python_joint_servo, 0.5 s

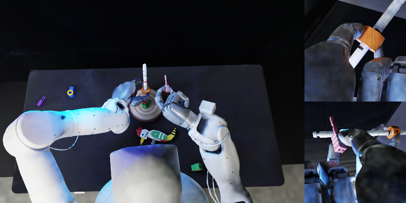R joints 15 -19 78 126 143 -27 33, 457 -55 351, 97 22 -10, 12 -82 -56, 10, tips -42 -85 197, -41 -103 197, -26 -75 100, -5 -78 94, 13 -85 83. L joints 115 -26 -52 100 -24 -48 -11, 525 24 177, 27 -65 -71, 92 40 -2, 31, tips -43 77 196, -45 118 198, -25 76 99, -4 79 94, 15 84 84. Camera 67 -8 1231, 36 0 -93, -1 -100 -1
right.servo_j([0.259, -0.339, 1.359, 2.196, 2.493, -0.468, 0.580])
right.gripper.move(0.010)
right.move_thumb(-0.042, -0.085, 0.197)
right.move_index(-0.041, -0.103, 0.197)
right.move_middle(-0.026, -0.075, 0.100)
right.move_ring(-0.005, -0.078, 0.094)
right.move_little(0.013, -0.085, 0.083)
left.servo_j([2.004, -0.450, -0.913, 1.740, -0.411, -0.842, -0.197])
left.gripper.move(0.031)
left.move_thumb(-0.043, 0.077, 0.196)
left.move_index(-0.045, 0.118, 0.198)
left.move_middle(-0.025, 0.076, 0.099)
left.move_ring(-0.004, 0.079, 0.094)
left.move_little(0.015, 0.084, 0.084)

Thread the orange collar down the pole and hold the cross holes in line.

right.gripper.move(0.000)
left.servo_j([1.929, -0.429, -0.913, 1.688, -0.418, -0.866, -0.166])
left.gripper.move(0.000)
left.move_thumb(-0.044, 0.077, 0.196)
